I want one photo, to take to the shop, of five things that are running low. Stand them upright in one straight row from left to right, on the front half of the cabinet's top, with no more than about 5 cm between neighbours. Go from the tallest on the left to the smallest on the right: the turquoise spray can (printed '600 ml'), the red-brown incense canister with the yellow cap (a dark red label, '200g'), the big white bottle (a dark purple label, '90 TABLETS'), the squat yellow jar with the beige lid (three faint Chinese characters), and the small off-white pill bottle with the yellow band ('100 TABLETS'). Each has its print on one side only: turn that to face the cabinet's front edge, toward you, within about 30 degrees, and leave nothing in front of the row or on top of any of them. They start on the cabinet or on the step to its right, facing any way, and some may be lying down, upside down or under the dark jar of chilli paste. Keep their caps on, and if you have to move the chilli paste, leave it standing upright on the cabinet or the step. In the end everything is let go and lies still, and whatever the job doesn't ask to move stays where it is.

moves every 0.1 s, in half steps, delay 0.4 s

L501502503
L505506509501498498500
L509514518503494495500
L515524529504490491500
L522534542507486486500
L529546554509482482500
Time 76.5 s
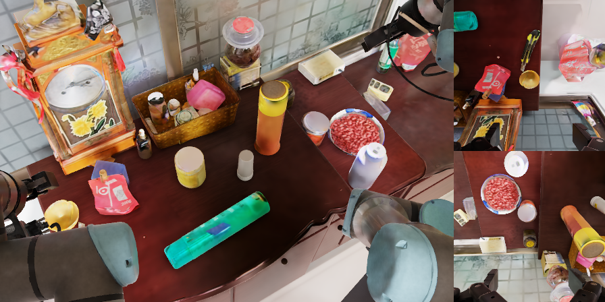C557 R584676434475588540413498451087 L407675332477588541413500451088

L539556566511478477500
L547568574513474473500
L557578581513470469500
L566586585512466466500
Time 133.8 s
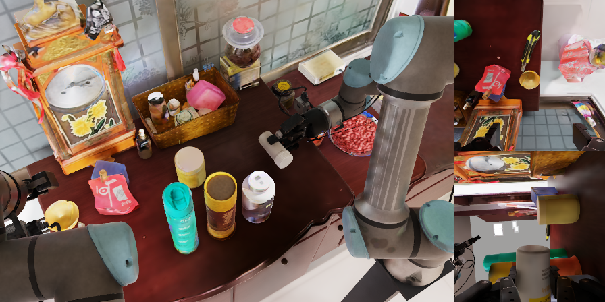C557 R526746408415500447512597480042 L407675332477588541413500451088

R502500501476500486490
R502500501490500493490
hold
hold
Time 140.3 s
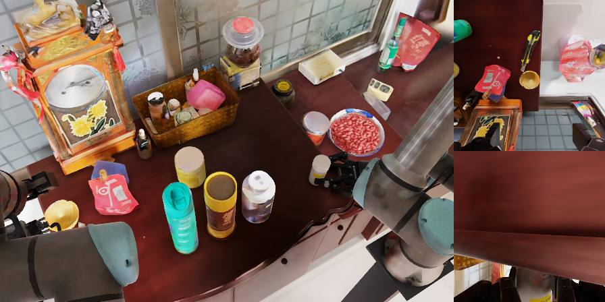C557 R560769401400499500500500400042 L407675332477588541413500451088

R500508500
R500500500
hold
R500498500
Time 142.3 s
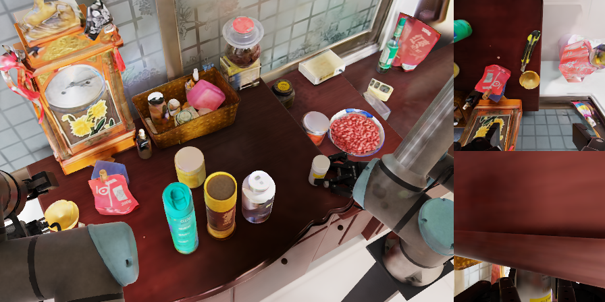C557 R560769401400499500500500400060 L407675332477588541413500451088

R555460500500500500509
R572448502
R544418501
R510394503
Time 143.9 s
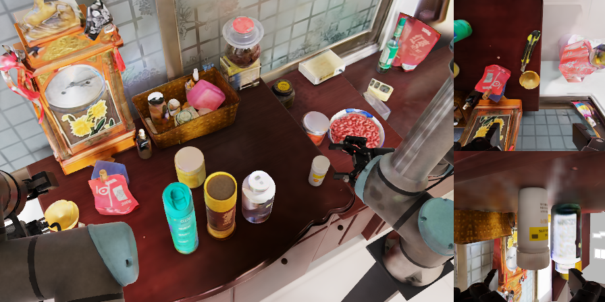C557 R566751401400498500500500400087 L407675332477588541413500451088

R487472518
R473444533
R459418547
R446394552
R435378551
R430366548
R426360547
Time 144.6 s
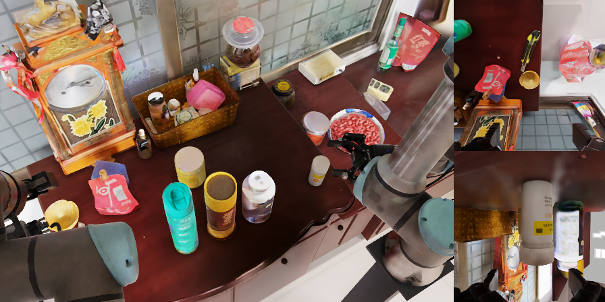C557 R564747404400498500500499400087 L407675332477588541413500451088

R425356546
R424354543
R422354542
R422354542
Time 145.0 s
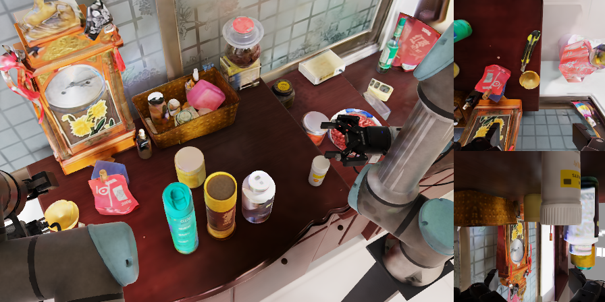C557 R556733410400498500500499400087 L407675332477588541413500451088

R427364540
R433374537
R452408526
R467438517
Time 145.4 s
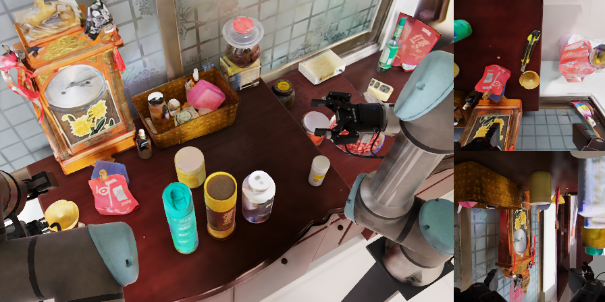C557 R547716416400498500500499400087 L407675332477588541413500451088

R482466509
R491482505
R496492503
R497496501
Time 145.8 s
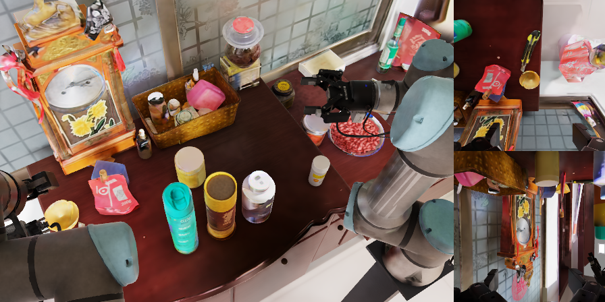C557 R540702420400498500500499400087 L407675332477588541413500451088

hold
hold
hold
hold
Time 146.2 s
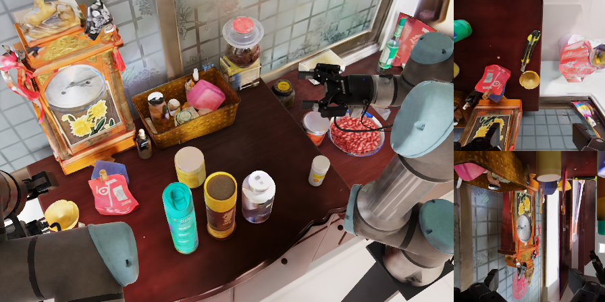C557 R539700420400498500500499400087 L407675332477588541413500451088

hold
R498502495501498498500
R490504484504488497500
R479510465510476494500
R467518444515458492500
R457530424522442486500
R450544405527424482500
R448562391534410476500
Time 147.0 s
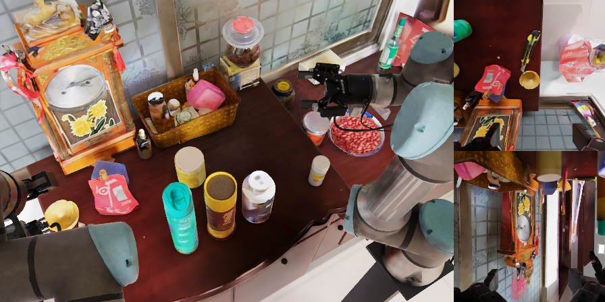C557 R538700419400499498502501400087 L407675332477588541413500451088

R452582383542398469500
R457602386549390464500
R464622400556384458500
R467638422565382454500
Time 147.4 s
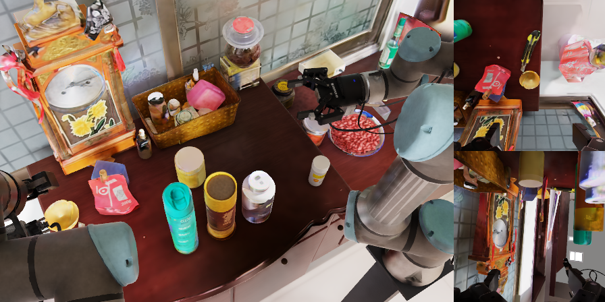C557 R533704410404506473528509404087 L407675332477588541413500451088

R462650450574384449500
R451654481583388449500
R432652512591396451500
R408642538597404456500
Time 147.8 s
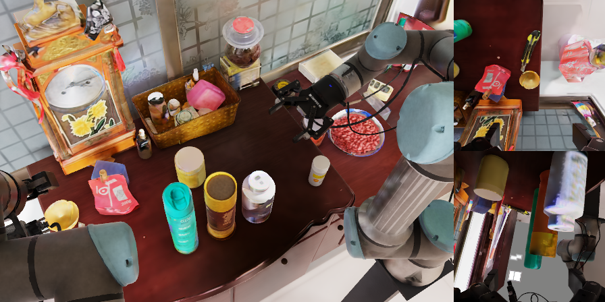C557 R527716396428529436569519431087 L407675332477588541413500451088

R380624555602414463500
R352604566603424472500
R328580566603434481500
R312556558598444490500
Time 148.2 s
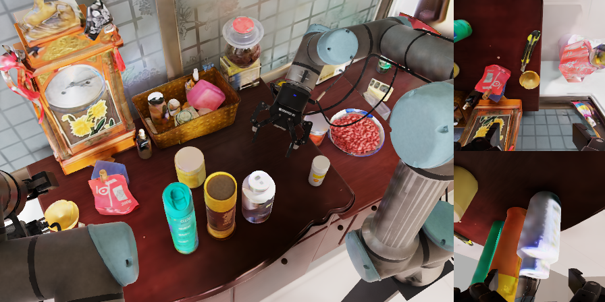C557 R522735393471564428596517477087 L407675332477588541413500451088

R307534545590454497500
R313514529581464503500
R328502515570472507500
R355494505556480509500
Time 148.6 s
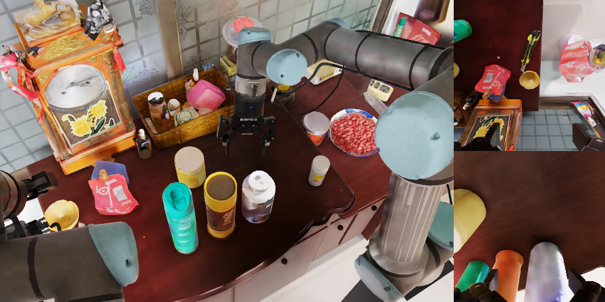C557 R505747401499590457599507514087 L407675332477588541413500451088

R393492501540486508500
R429494499526492506500
R459496498513496504500
R479500498508498502500
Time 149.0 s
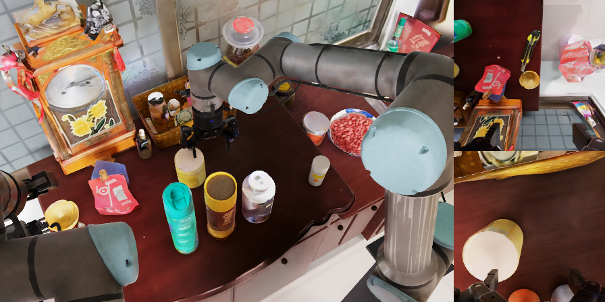C557 R483749405502599489595501531087 L407675332477588541413500451088

R489500499
R496502500
hold
hold
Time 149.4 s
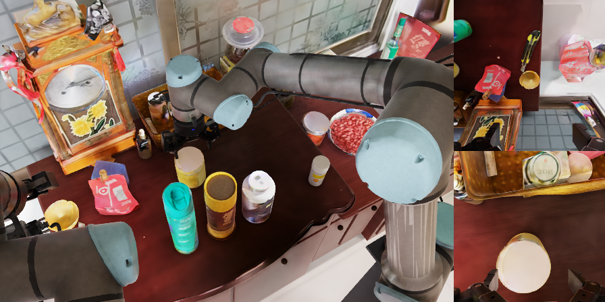C557 R475748404500600499594500534087 L407675332477588541413500451088

hold
hold
hold
hold
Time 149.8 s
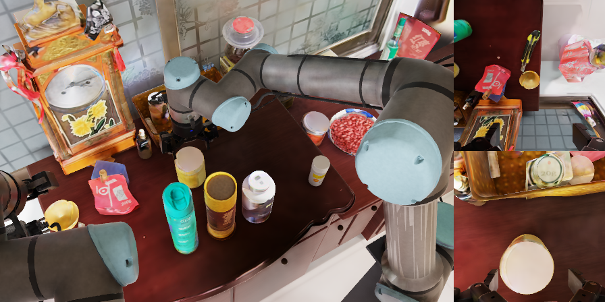C557 R475748404500600500594500534087 L407675332477588541413500451088

R496508500
R491516500
R487524500
R485528499
R487532498
R491536500
R496538500
R498540499
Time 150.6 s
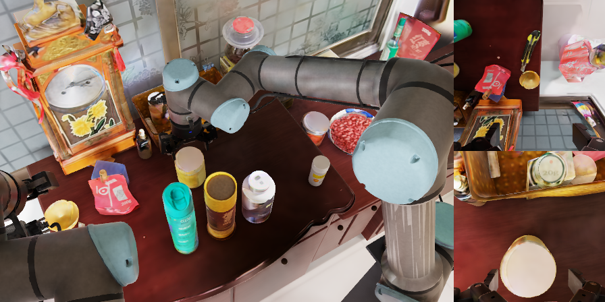C557 R474750404500600500594500534087 L407675332477588541413500451088

R501540498
R501540498
R501536498
R501532498
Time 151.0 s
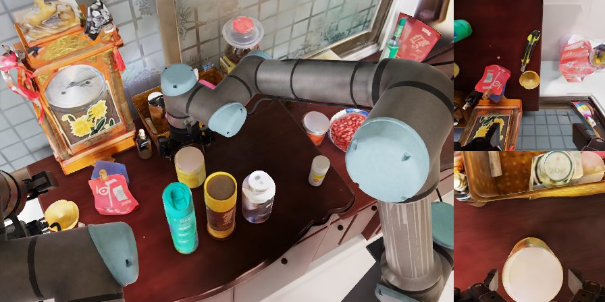C557 R473754405500600500594500534087 L407675332477588541413500451088

R501526498
R501522498
R501514498
R501508498
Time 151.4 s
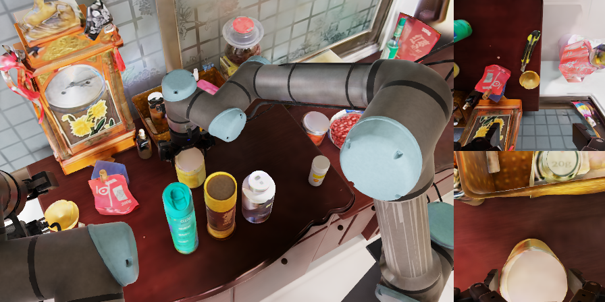C557 R472759405500600500594500534087 L407675332477588541413500451088

R501504498498500499460
R501502498500500500460
R501500498500500500460
hold
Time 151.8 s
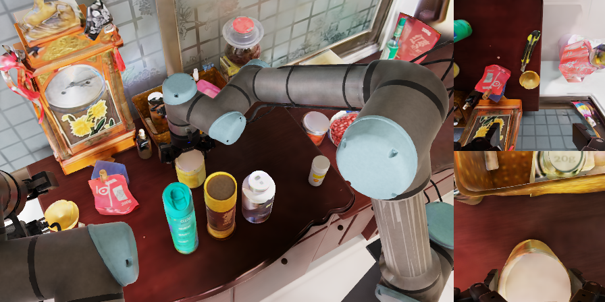C557 R472761405500600500594500534087 L407675332477588541413500451088

R501500498500500500460
R501498498500500500460
R501492498500500500460
R501486498
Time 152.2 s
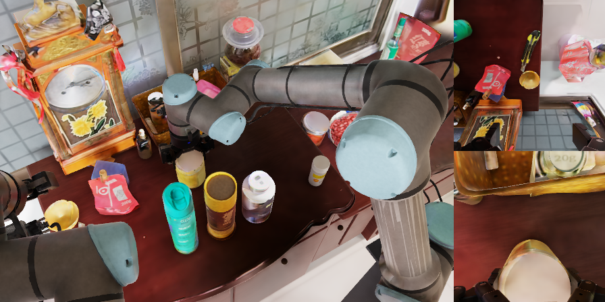C557 R472761405500600500594500534081 L407675332477588541413500451088

R501474498498482499490
R501460498500466500490
R516448508499450502490
R535440515499440502490
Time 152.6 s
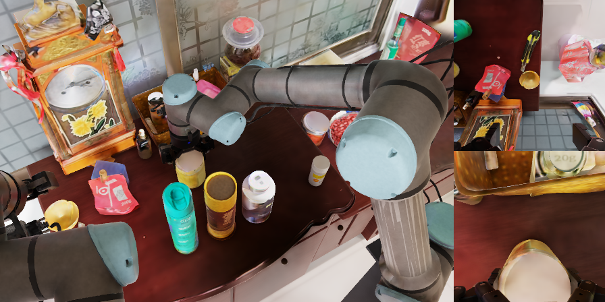C557 R473761404500600500594500534081 L407675332477588541413500451088

R569428527499436502490
R598418536500434500490
R620408545500432500490
R632402548502432501490
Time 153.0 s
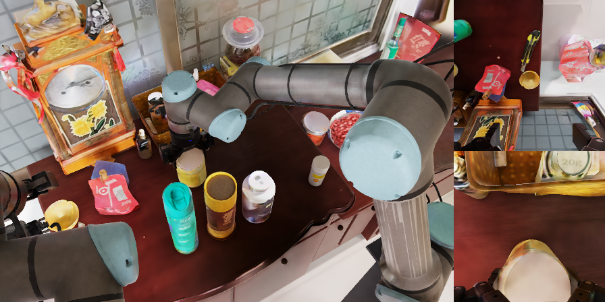C557 R474757404500600500588500547081 L407675332477588541413500451088

R640400550502430501490
R642398551502430501490
R611422538500446500490
R604426537500448500490
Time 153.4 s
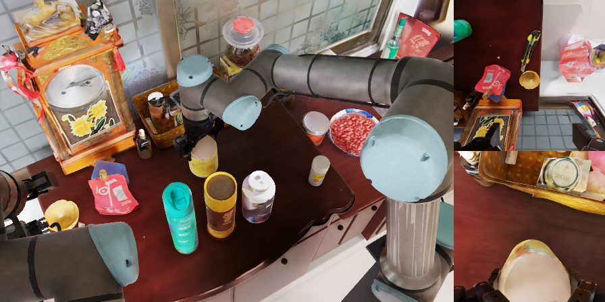C557 R485747409500600499572500570081 L407675332477588541413500451088

R602428536500446500490
R593434532500442500490
R585440530500436500490
R561456521500426500490
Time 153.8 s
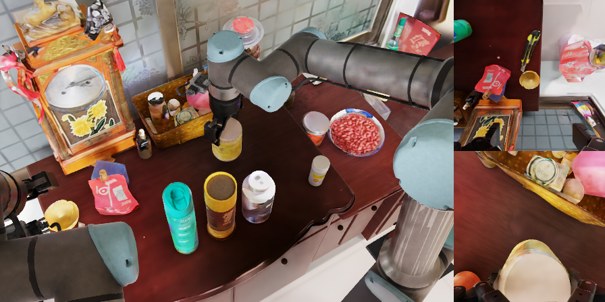C557 R500736414500600500551500586081 L407675332477588541413500451088

R540472515500416500490
R522484509502408501490
R513490504502404501490
R507494503502426501490
